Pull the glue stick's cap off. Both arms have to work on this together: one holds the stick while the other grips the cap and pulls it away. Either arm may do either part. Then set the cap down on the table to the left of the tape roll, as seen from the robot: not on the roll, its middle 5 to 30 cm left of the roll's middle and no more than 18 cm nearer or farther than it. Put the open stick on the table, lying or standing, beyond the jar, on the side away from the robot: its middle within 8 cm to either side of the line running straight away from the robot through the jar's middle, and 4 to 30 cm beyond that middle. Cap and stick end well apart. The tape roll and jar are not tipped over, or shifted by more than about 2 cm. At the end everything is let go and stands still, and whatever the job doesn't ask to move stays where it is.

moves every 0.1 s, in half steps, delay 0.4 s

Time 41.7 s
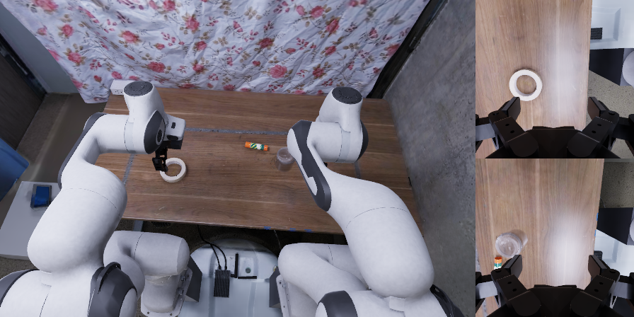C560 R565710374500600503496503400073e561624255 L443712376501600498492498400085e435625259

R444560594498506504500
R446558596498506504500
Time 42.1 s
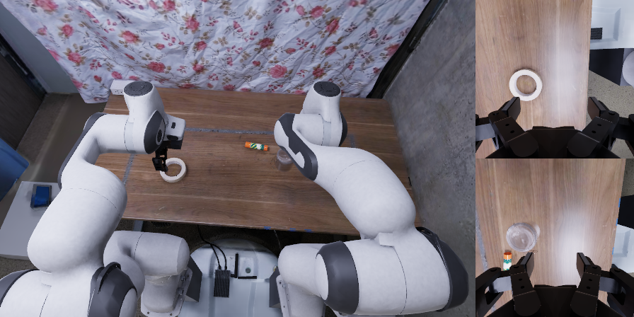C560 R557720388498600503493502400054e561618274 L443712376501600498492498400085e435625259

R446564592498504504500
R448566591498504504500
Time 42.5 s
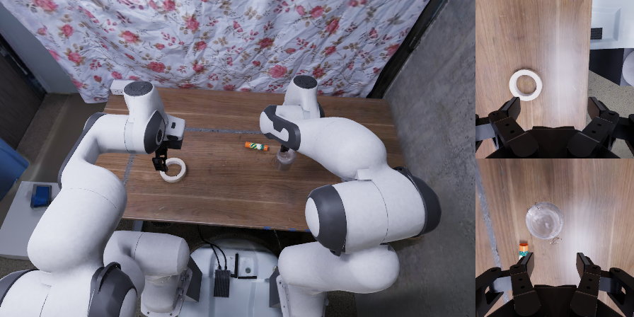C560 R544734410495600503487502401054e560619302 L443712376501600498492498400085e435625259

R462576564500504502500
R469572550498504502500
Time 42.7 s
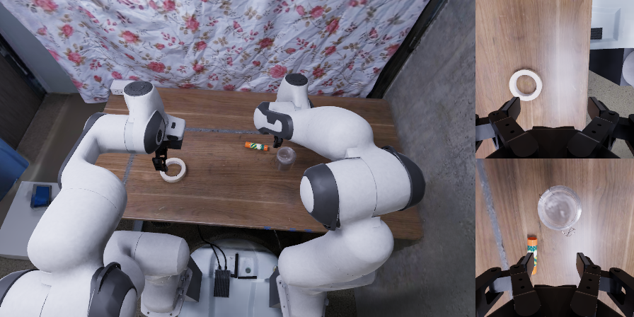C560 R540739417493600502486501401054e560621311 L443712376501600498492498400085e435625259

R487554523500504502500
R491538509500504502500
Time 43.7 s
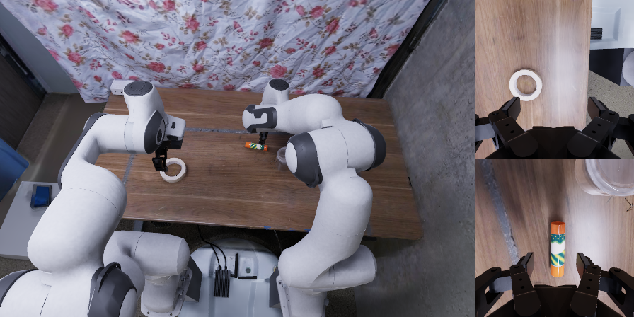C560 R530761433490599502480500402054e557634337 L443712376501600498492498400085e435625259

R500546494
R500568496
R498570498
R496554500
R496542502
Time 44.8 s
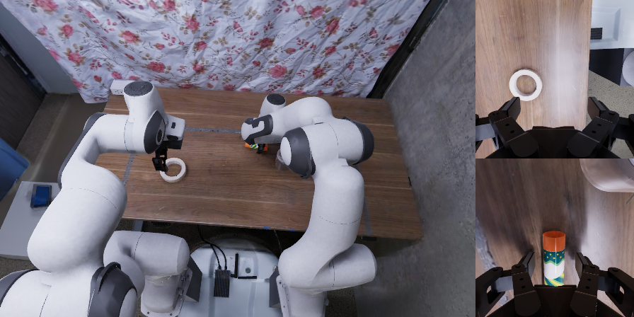C560 R529779432490599502480500402042e556641345 L443712376501600498492498400085e435625259

R500500498500500500475
R500500498500500500475
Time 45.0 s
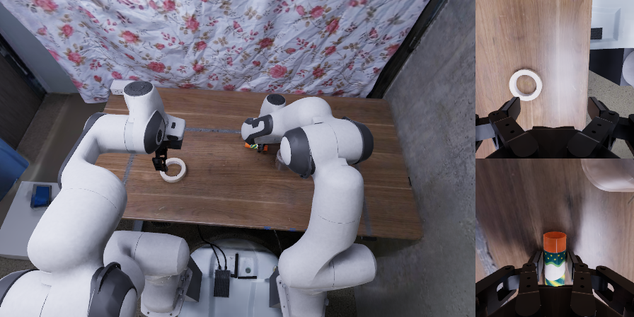C560 R529779433490599502480500402025e556642345 L443712376501600498492498400085e435625259

R502478498 L519504517500500496469
R502458498 L538508534500500492469
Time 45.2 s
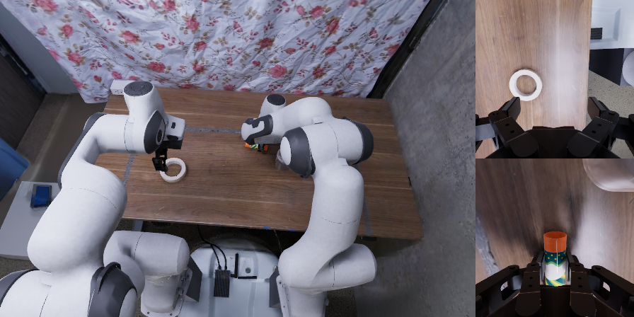C560 R529779433490599502480500402025e556642345 L443712376501600498492498400085e435625259

R516426507 L566514560497502486472
R531414514 L579518573497502484482
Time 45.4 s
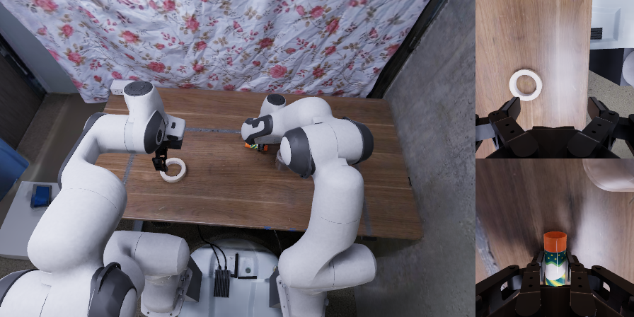C560 R529779433490599502480500402025e556642345 L443712376501600498492498400085e435625259

R558420532498498500490 L592518586499502482491
R571432542498496500490 L596520590499502484500
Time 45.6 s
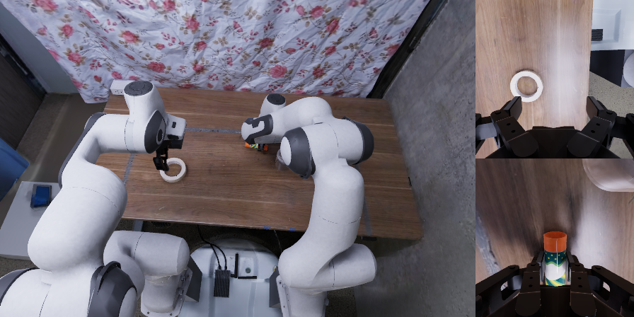C560 R529776433490599503480500402025e556640343 L446712379504600498492499400072e435624263

R581446553 L598520590497502484500
R584452555500496500490 L598520592497502482500
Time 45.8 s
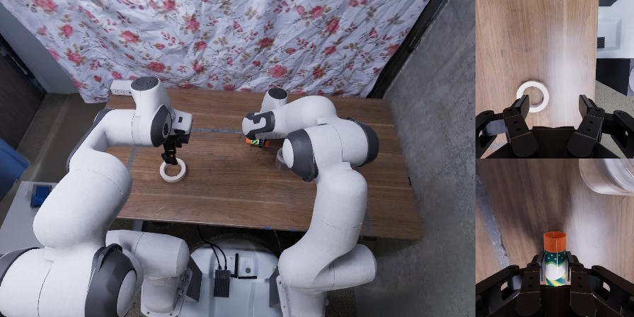C560 R531770434490599503480501402025e557637341 L452714384508600498491498400059e435621269

R573462548 L598518592499502482500
R563470542500496500490 L598518590499502482500
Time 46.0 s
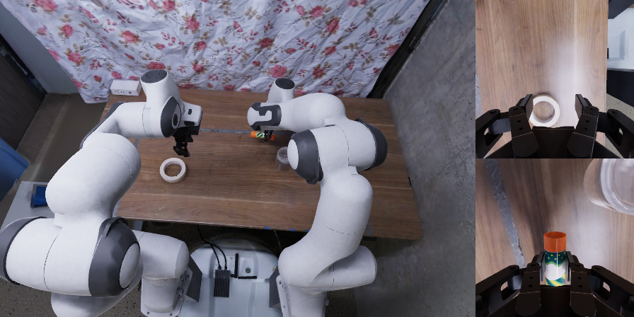C560 R537761437490599502481500402025e559635338 L461716393514599497491499400054e435618281

R542480527 L600518590497502484500
R529484520 L598520592497500482500
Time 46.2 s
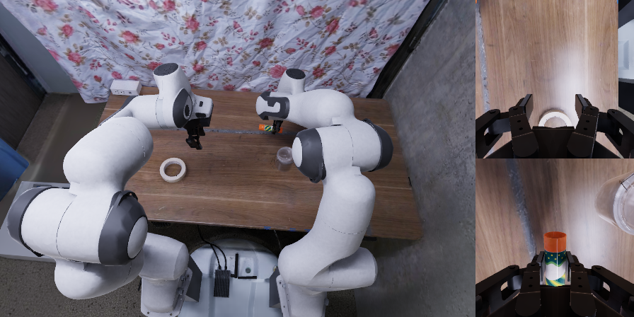C560 R548754444490599502483500402025e563635339 L474719404521598496490498401054e438617295

R512492507 L596520592499500482500
R502498504 L598520590499502482500
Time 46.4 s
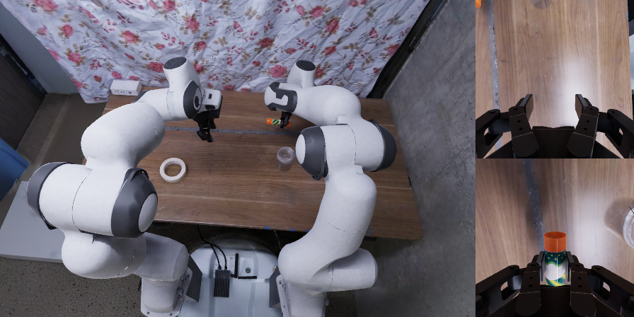C560 R555751449490599502484500401025e565636340 L484721413527596496489499401054e441618307

L600518590499502484500
L600518592497502482500
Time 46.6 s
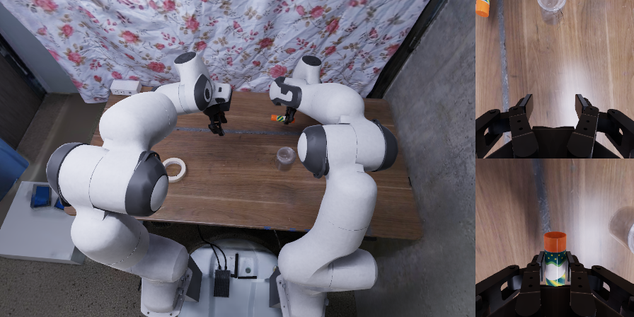C560 R558750451490599502484500401025e566637341 L494723422533594495489498401054e445620317

L600524588497502482500
L600530586497504482500
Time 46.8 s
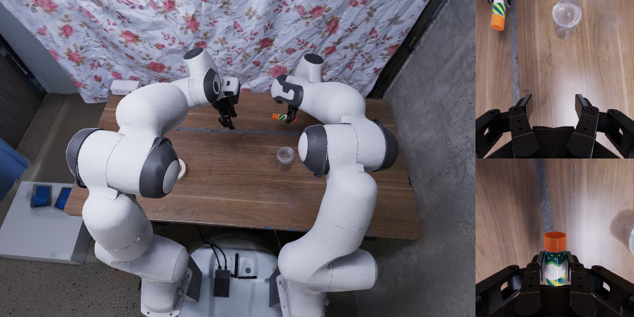C560 R559749451490599502484500401025e566637341 L501724429537593495488499401054e447623325

L590538567497502484500
L579540547497502482500
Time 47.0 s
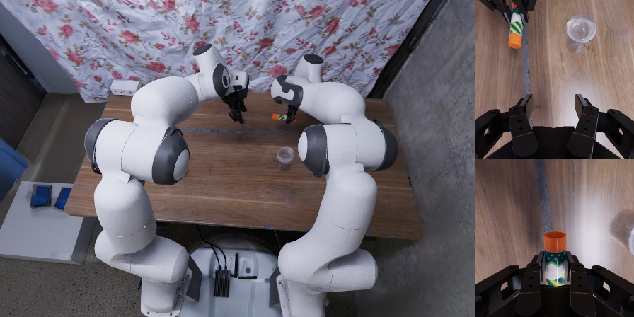C560 R559749451490599502484500401025e566637341 L512727438542590494488499401054e451628334

L549534521499502486500
L533526510499502488500
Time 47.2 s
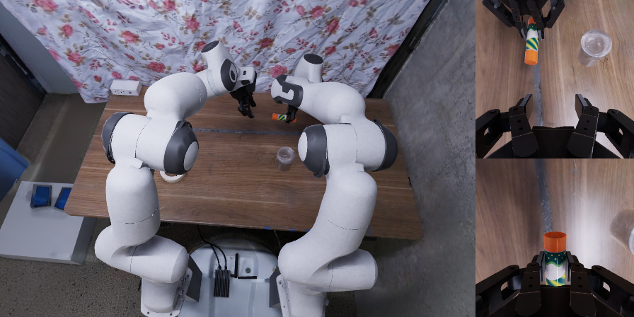C560 R559749451490599502484500401025e566637341 L522729447548587493487499401054e454635344

L512514501500500494500
L504504502
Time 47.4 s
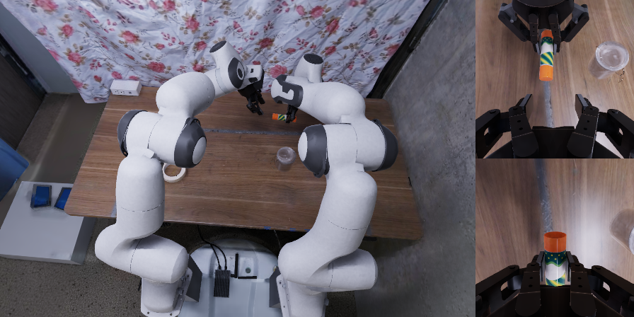C560 R559749451490599502484500401025e566637341 L533735454554584491486499401054e458644352

hold
hold
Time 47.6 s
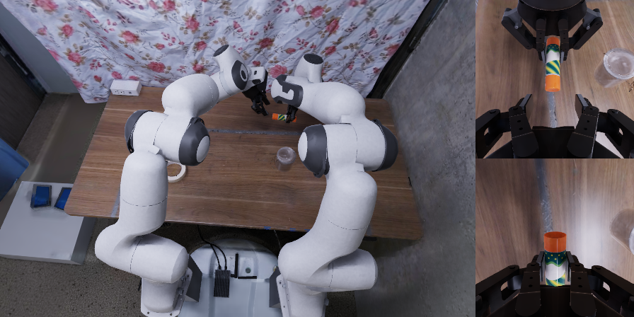C560 R559749451490599502484500401025e566637341 L535737454557582491485499401054e459647355

hold
hold
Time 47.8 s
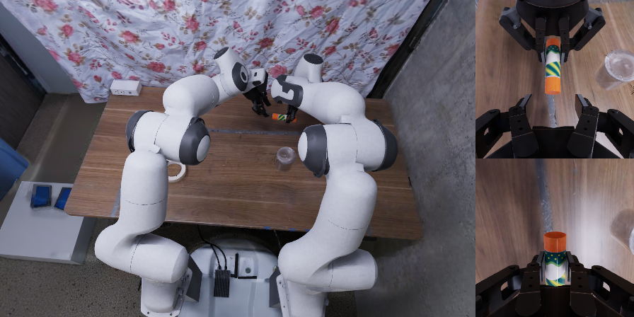C560 R559749451490599502484500401025e566637341 L536739455558581491485499401054e459648355

L510512499
L520524499
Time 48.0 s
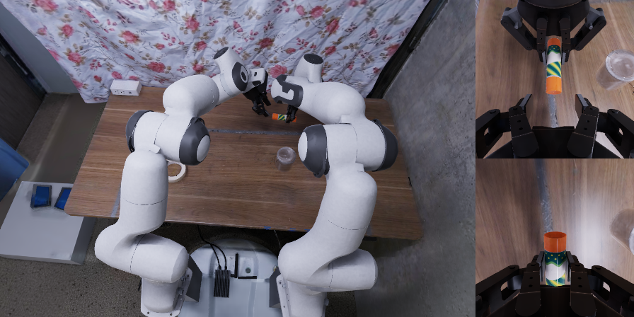C560 R559749451490599502484500401025e566637341 L536739455558581491485500401054e459648355

L530540498
L534544500
L528534502
L520524505
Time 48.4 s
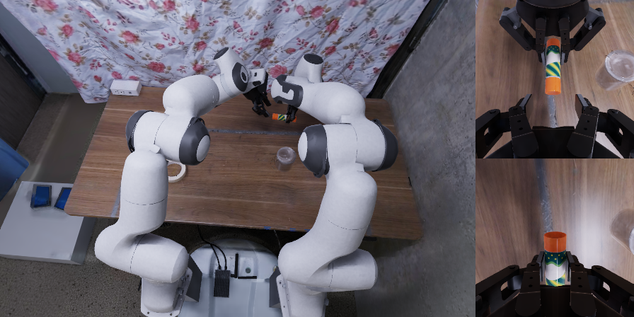C560 R559749451490599502484500401025e566637341 L538740454558581491485499401054e459649356

L510512503500502500460
L506508504500502500460
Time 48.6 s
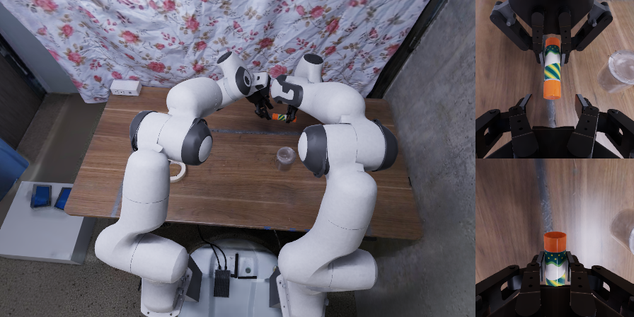C560 R559749451490599502484500401025e566637341 L540744454558581491485499401054e460650357

L504502502500500500460
L502502502500500500460
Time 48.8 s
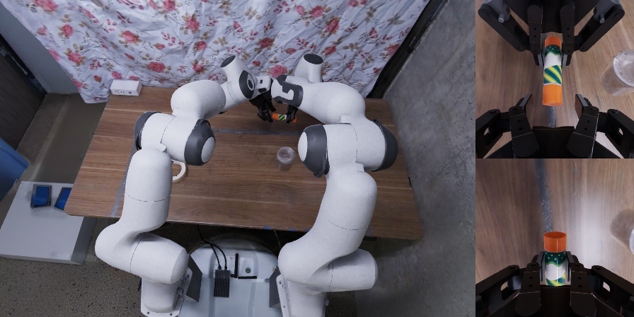C560 R559749451490599502484500401025e566637341 L543747454558581491485500401054e462652358

L502502502500500500468
L502502500500500500476
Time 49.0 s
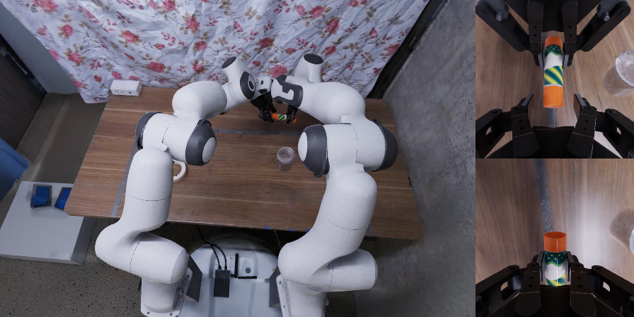C560 R559749451490599502484500401025e566637341 L544748454558581490484500401046e462653358

L502502500500500500476
L488502503500500500476
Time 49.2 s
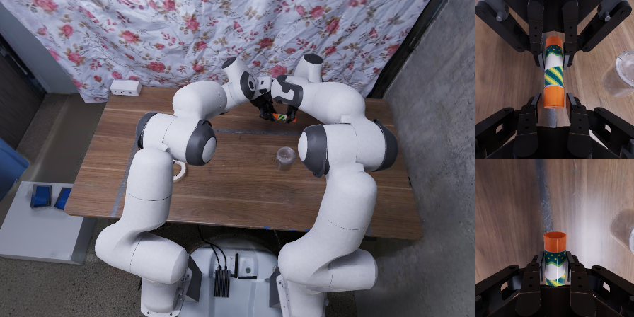C560 R559749451490599502484500401025e566637341 L544748454558581490484500401028e462653359

L476502505
L460502506
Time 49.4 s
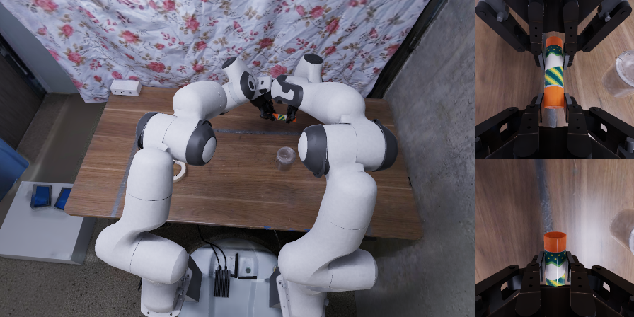C560 R559749451490599502484500401025e566637341 L544748454558581490484500401024e462653359

R508500498 L448504509
R516500497 L445504511
R524500499 L443504512
R518500497 L460502508
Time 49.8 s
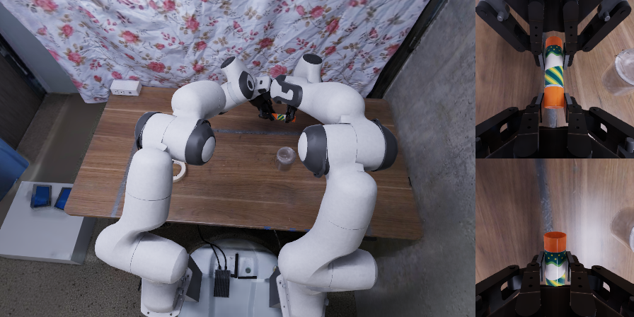C560 R557749451489599502484501401025e566637341 L542748454559580490484500401024e461653359

R494500498 L492500499
R494500498
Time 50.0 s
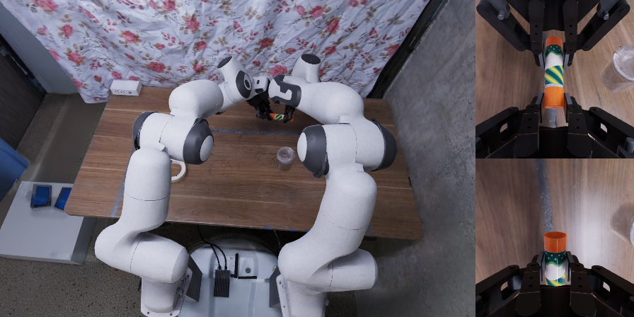C560 R556749451489599502484501401025e566637341 L539748454559580490484500401024e460652359

hold
hold
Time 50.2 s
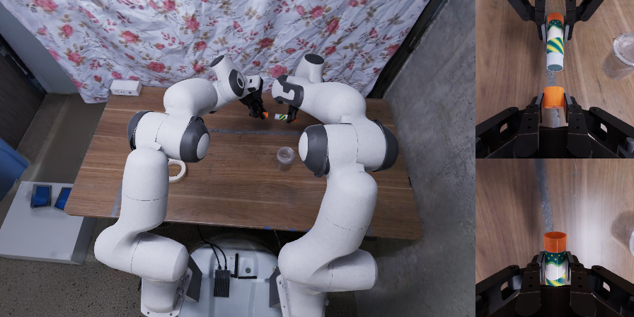C560 R560749451490599502484501401025e566637341 L531749456559580490484500401024e458651359

hold
hold
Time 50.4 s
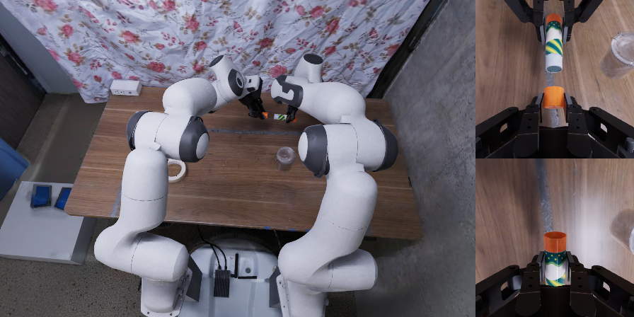C560 R559749451490599502484501401025e566637341 L532748456559580490484500401024e457651359

hold
hold
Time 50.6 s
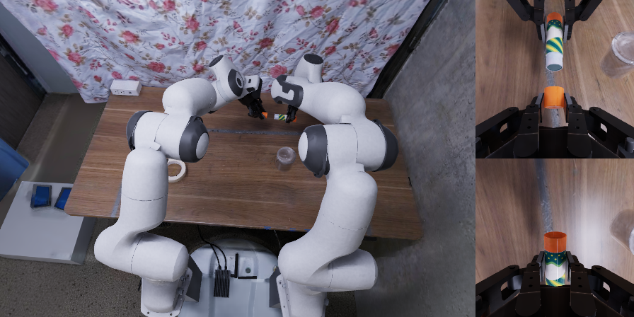C560 R559749451490599502484501401025e566637341 L532748456559580490484500401024e457651359

hold
R500520500 L477502491
R500538500 L453504485
R500570504 L418506473
R500584506 L402506466
R500586504 L391510459
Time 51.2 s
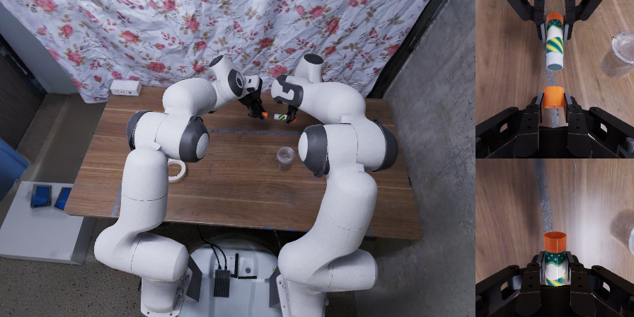C560 R559749451490599502484500401025e566637341 L531749456558581490484500401024e457651358

R498580504 L387510457
R498564504 L383510457
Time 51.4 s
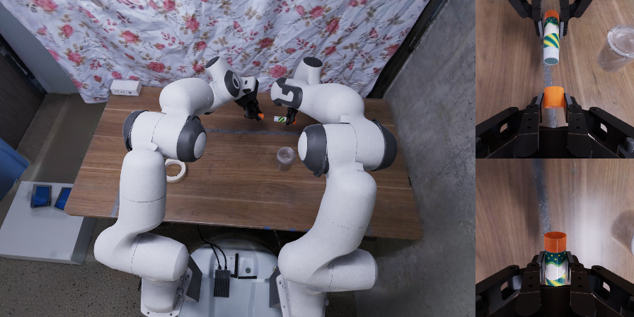C560 R559754451490599502484500401025e566639343 L525749454558581490484499401024e455648357

R500554504 L383510455
R500538504 L383510455
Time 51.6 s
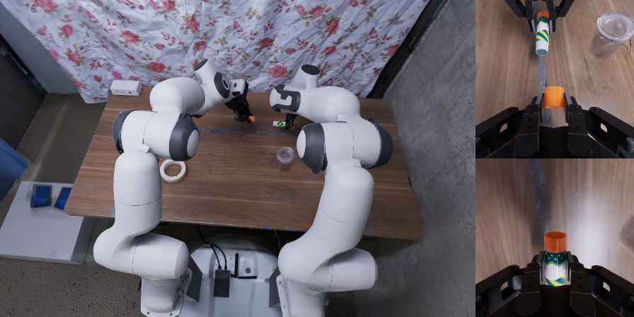C560 R559766451490599501484500401025e566643347 L512751450558581490484499401024e450643354

R500528504 L385510457
R498518504 L385510459
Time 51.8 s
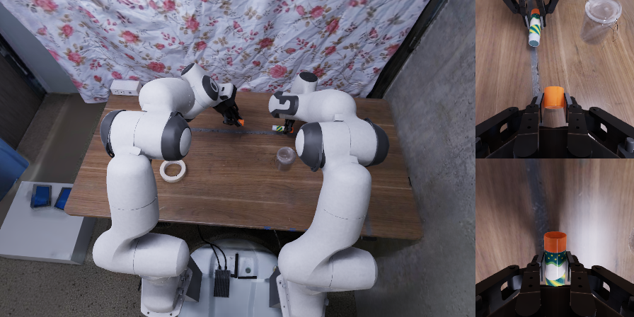C560 R559771451490599502484500401025e566646349 L502751446558581490484499401024e446640351

R500512504 L385508459
R500504504500498500529 L385510457
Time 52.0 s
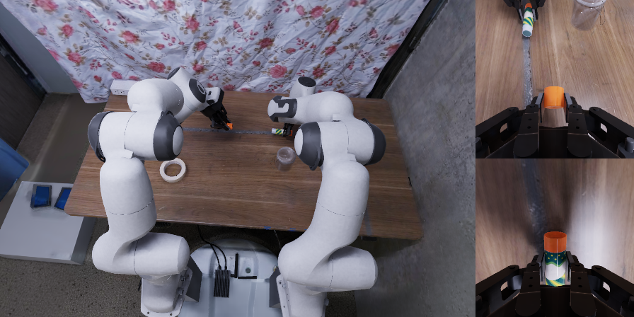C560 R559776451490599502484500401025e566648351 L490753442558581490485499401024e442637348

R500502504500498500529 L383510457
R500498504500500500529 L383510457
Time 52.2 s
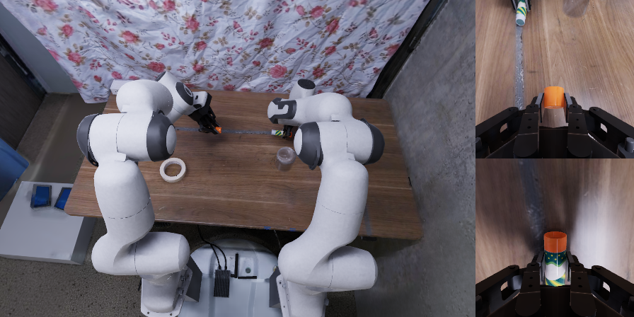C560 R559779451490599502484500401025e567649352 L477754438558581491485499401024e439635346

R500498502500500500521 L385508457
R506478502500500500513 L385508457
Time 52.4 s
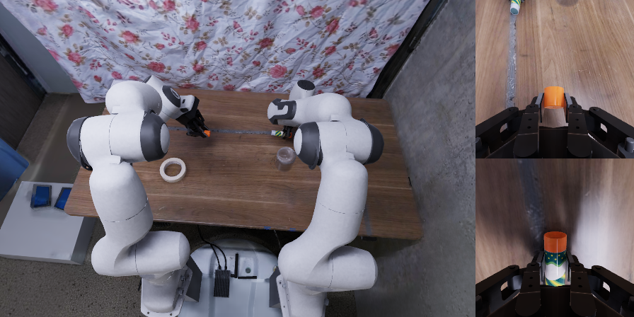C560 R559779451490599502485500401025e567650353 L465755434558581491485500401024e435633344

R512458499 L385510459
R520426497 L383512459
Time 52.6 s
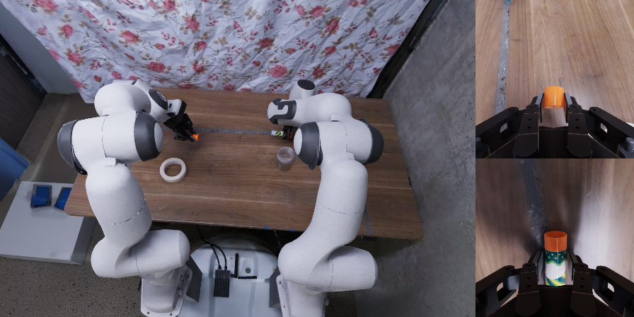C560 R559779451490599502485500401037e567650353 L453756429558581491485500401024e432632342

R524412493 L385516461
R522418493 L385524463
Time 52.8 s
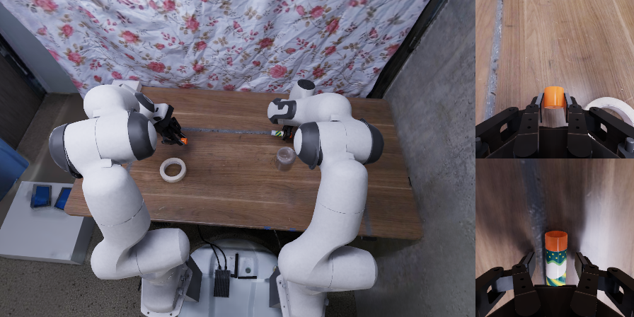C560 R559779451490599502485500401052e567649352 L440757425558581491485500401024e428631341

R520430495 L388532465
R510470497 L404542470
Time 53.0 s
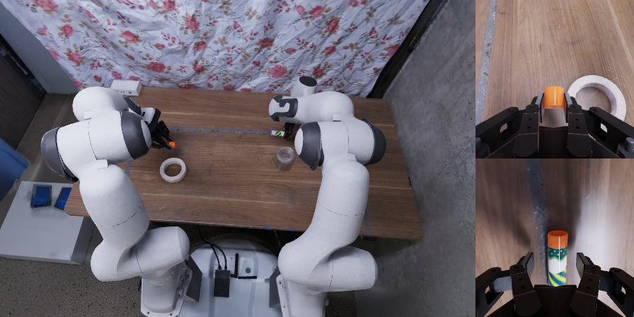C560 R560773451490599502485500401054e567647350 L428758421558581491485500401024e425631340

R504494500 L418550475
R498508500 L449556487
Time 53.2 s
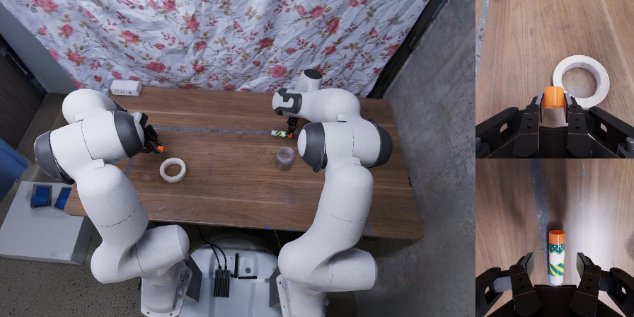C560 R563763451490599502485500401054e567643347 L416760416558581491485500401024e421632340

R498504504 L467556492
R498500504 L488546499
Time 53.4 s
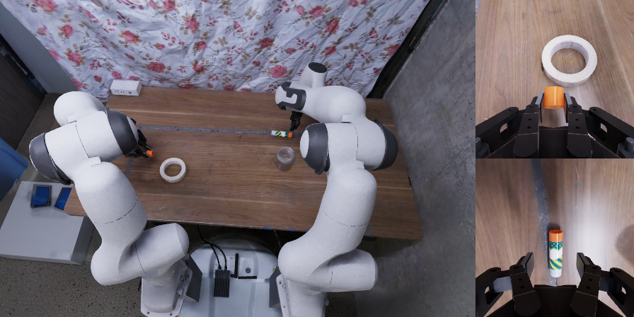C560 R565757450490599502485500401054e568640344 L404764412558581491485500401024e417634341

L498536504
L500522504
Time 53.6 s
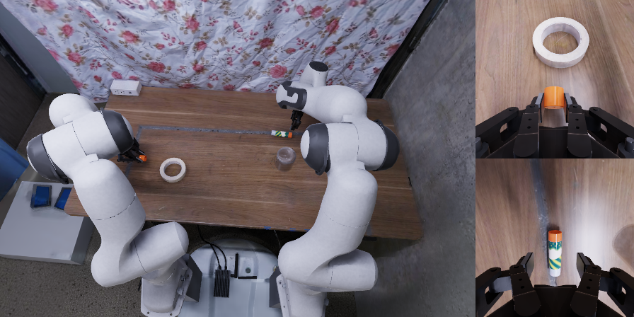C560 R565757450490599501485500401054e568639343 L397769410558581491485500401024e414638344

L500514504
L500506504
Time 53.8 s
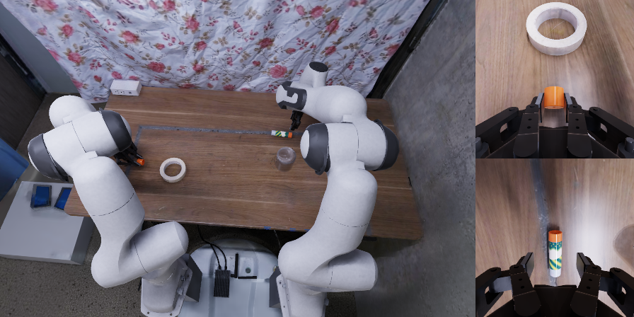C560 R565757450490599502485500401054e568639344 L394774409558581490484499401024e411641346

L500502504
L500502504
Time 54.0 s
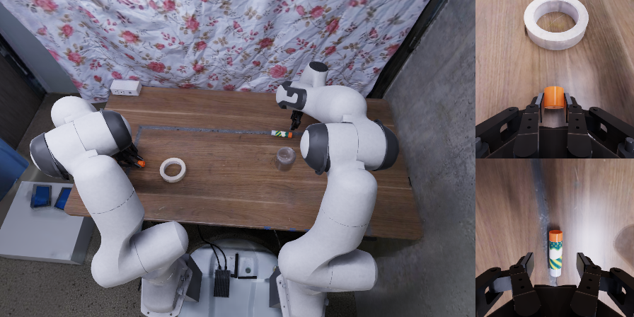C560 R565757450490599502485500401054e568639344 L394777409558581490484499401024e411642348

hold
hold
